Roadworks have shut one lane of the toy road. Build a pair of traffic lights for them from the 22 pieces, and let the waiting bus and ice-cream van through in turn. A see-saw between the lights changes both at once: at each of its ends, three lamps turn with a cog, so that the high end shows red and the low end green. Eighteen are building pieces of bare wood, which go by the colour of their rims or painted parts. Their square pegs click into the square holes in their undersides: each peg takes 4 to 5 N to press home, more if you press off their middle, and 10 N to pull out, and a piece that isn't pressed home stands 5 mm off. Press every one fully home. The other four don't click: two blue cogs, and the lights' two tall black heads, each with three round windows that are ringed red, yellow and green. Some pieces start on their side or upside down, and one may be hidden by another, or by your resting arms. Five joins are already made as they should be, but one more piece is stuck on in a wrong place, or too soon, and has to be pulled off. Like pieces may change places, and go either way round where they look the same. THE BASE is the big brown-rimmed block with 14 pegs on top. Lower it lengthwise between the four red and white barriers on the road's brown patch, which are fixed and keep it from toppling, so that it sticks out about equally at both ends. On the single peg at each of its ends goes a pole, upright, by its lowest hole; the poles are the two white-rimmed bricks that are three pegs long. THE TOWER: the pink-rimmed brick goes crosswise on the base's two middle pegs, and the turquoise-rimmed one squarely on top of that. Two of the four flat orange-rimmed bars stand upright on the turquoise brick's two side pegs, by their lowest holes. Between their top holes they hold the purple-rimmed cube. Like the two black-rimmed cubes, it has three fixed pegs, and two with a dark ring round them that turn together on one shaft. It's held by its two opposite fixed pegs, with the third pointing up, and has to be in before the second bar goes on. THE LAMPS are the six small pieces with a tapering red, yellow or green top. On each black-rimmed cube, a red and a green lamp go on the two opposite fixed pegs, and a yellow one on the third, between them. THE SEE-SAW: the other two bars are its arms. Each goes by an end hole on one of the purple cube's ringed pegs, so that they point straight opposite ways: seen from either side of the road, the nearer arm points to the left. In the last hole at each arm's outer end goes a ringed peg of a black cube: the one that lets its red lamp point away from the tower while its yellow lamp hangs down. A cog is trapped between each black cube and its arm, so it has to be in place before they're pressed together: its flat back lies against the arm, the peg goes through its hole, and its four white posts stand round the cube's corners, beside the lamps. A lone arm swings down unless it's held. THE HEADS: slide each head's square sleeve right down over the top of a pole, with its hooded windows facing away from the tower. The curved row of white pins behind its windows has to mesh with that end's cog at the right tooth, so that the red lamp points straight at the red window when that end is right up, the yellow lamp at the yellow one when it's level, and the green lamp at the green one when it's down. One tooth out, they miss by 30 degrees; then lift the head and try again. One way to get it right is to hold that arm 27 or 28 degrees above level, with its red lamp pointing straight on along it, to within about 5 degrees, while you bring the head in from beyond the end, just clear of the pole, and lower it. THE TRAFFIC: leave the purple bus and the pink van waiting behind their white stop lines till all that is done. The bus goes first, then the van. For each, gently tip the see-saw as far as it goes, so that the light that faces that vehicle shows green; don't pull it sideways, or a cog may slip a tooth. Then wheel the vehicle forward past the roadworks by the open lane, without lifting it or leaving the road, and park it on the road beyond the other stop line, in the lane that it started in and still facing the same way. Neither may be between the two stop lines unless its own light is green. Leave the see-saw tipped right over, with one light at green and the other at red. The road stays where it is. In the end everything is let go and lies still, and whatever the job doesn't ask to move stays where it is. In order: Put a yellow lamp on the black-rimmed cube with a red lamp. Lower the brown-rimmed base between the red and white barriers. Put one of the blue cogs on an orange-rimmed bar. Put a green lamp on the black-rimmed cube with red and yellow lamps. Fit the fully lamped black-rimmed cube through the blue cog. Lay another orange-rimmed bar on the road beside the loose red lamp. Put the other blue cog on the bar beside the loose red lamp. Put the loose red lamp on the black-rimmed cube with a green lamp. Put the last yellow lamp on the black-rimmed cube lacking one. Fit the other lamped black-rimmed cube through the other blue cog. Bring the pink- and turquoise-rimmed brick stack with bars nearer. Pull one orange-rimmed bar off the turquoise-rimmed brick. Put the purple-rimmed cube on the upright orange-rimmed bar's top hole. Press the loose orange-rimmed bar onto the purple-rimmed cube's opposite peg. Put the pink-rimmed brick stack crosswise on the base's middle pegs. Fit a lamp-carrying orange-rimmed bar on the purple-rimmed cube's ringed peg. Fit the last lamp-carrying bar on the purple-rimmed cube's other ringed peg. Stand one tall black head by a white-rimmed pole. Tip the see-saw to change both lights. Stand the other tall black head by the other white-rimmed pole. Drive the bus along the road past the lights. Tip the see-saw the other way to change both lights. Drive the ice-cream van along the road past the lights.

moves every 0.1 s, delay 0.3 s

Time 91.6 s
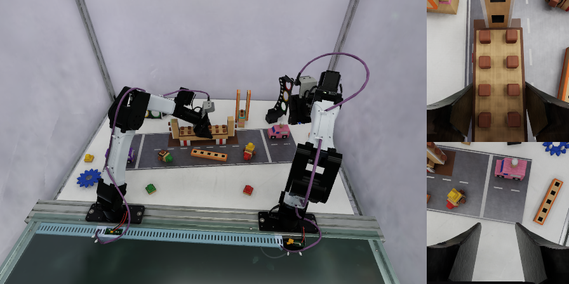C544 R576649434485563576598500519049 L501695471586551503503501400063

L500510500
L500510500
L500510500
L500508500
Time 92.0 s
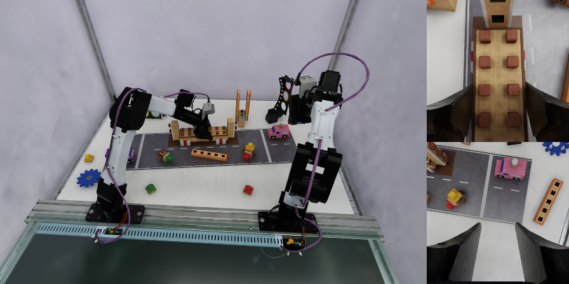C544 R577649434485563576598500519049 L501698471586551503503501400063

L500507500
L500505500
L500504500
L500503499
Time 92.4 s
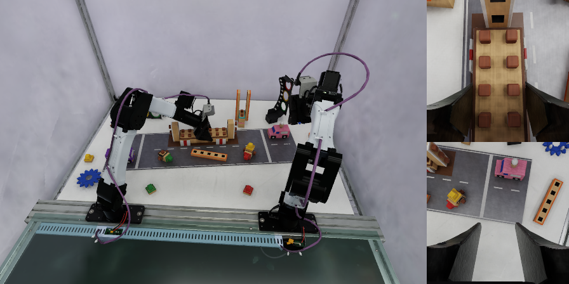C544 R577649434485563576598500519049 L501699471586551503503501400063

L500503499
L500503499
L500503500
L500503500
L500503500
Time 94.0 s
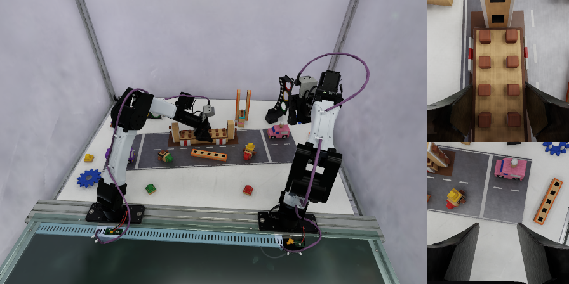C544 R577649434485563576598500519054 L501700471586551503503501400063

R519524519497501501500 L496502499
R519518527 L496502499
R519513533 L496501499
R520505537501498499500 L496501499
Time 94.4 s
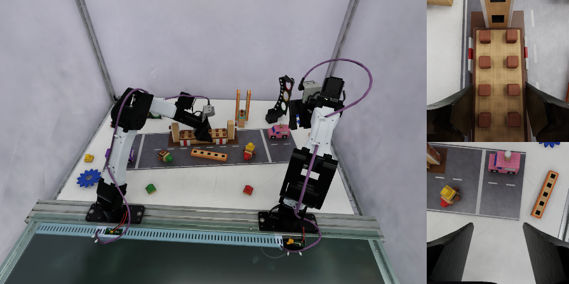C544 R580652432490563577599500513070 L501700471586551503503501400063

R521494540504498497500 L496501499
R521496542505499497500 L496502499500500500518
R521502541503499498500 L496501499500500500518
R521506539 L496501499500500500517
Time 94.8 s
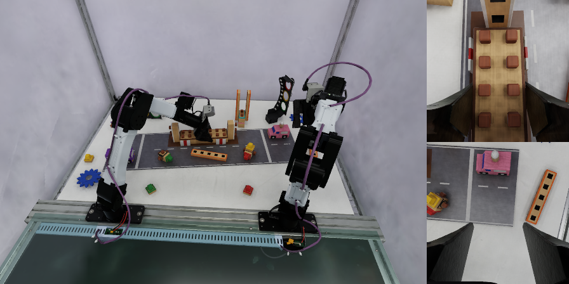C544 R588659441490567573599503511070 L501700471586551503503501400063

R522507540502500499500 L495499500
R522509540 L494498500
R520510538502501498500 L493496500499498503500
R520512539 L493488500499498503500
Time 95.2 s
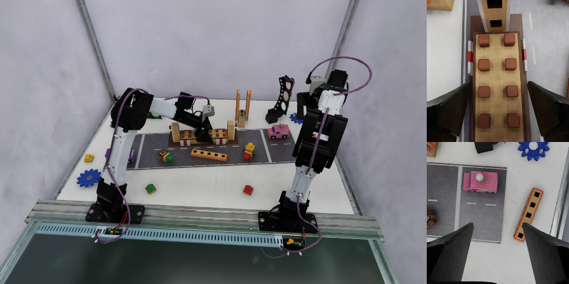C544 R595660454490566574599502511070 L501700471587549502502502400080

R519513539 L493481500499498503500
R517514539501501499500 L493474500499498503500
R515517539 L493467503500497502500
R514519538 L492462506501497502500
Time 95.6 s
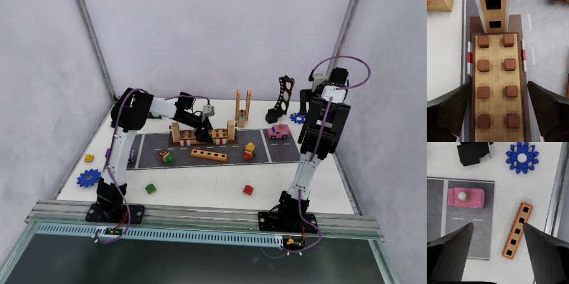C544 R602665466491566575599501510070 L501700470587549502501501400080

R513520537 L492461508501496502500
R510522537 L486462510500494502500
R508524538501500499500 L480464511500493503500
R505522535 L477468511499492503500
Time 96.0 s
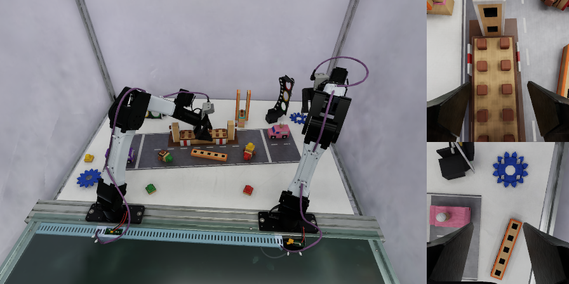C544 R608670476493566575600501509070 L501696469587549501501500400080

R501522534 L470465513499489504500
R499522533 L465463513499487504500
R497518528 L466465512499487504500
R495517522 L461464511499485505500
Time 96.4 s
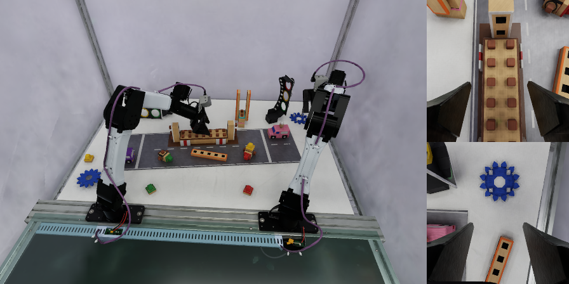C544 R614679488494566575600501507070 L497688472587549505505501400080

R493516517 L458468509497484506500
R492513515 L456471507496483507500
R492510513 L452472505496482507500
R491509510 L450474503495481507500
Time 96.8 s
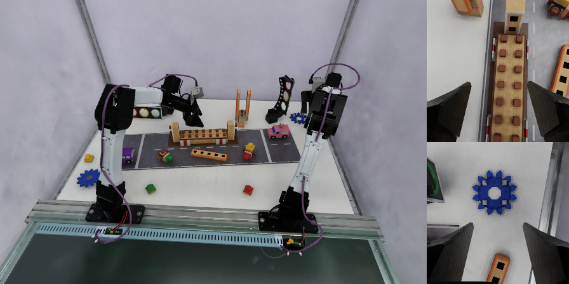C544 R615686495494566575600500507070 L489678476587548512513502401080

R491507508 L451476500495481507500
R492504507 L449479496494481507500
R491502506 L449484493493480507500
R491502505 L449488490492481507500
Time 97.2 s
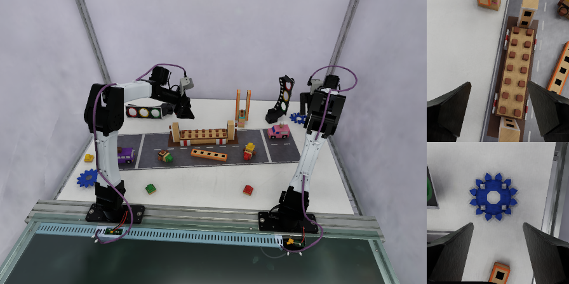C544 R616689498495566575600500507070 L478668479584549523525503403080

R491501505 L448490488491480506500
R491501504 L447490486491480506500
R491502504 L448491484491480506500
R490503504 L448491481491479506500
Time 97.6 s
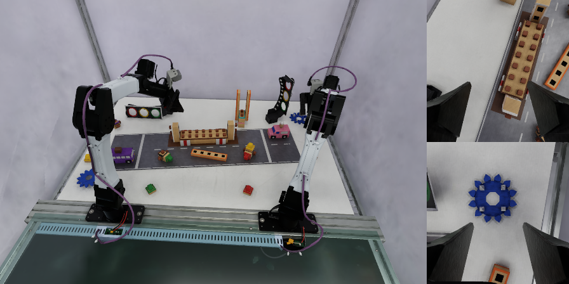C544 R616689498495566575600500507070 L465660479580550534537504407080

R490503504 L449492479491479506500
R490502504 L450495477491479505500
R490503503 L450496476491478505500
R491503503 L450498474491477505500
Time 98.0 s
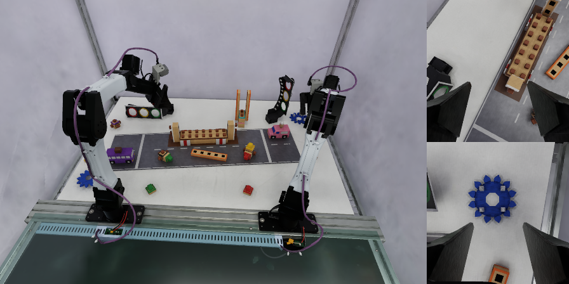C544 R616689498495565576600500507070 L452653477573552545550503414080

R491503503 L451499473491478505500
R490503503 L451500470491477504500
R490503503 L452501468490477504500
R491503503 L454504467490477504500
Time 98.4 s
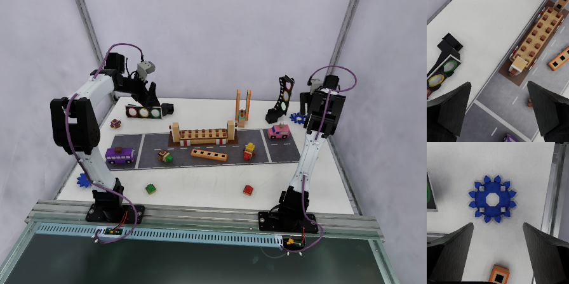C544 R616689498495565576600500507070 L439648472565553555563503423080

R491503503 L455505465490476503500
R490503503 L456509463490476503500
R490503503 L458510463489476502500
R491503503 L463513466490478502500
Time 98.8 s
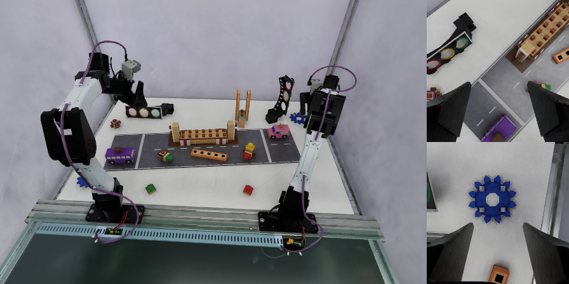C544 R616689498495565576600500507070 L428644466555554564574503433080

R491503503 L469515471490480502500
R490503503 L474518474490482502500
R490503503 L477517478490484501500
R491503503 L479516481491486501500
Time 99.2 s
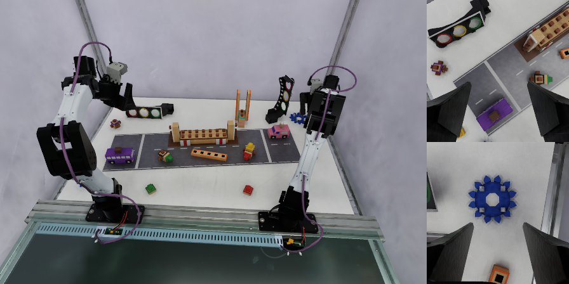C544 R616689498495565576600500507070 L417643457542555572585503448080

R491503503 L481515483492487501500
R490503503 L483515484492488501500
R491503503 L484515485492489501500
R491503503 L484515485492489502500
